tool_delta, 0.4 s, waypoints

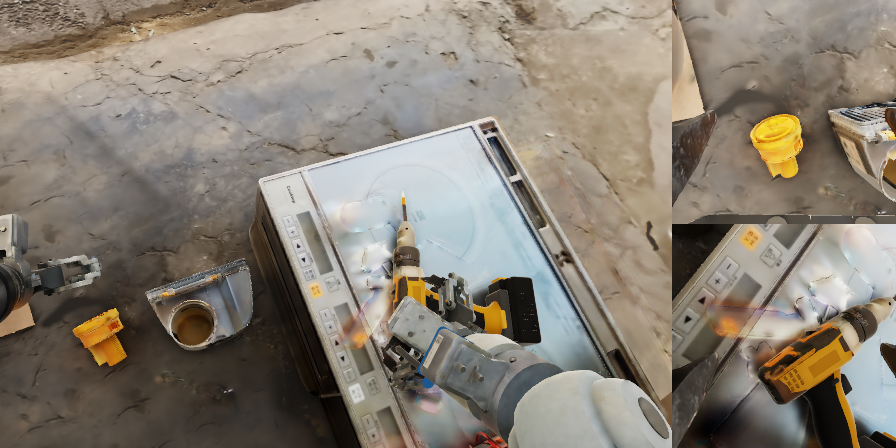R 204 568 112, -13 87 47, 44 -37 82, 101. L -249 664 166, 4 93 37, 96 -15 25, 101. Camera 863, 18 91 37, 98 -20 0

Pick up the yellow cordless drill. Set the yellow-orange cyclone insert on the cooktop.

R421534491508466472500 L422484554515475472500
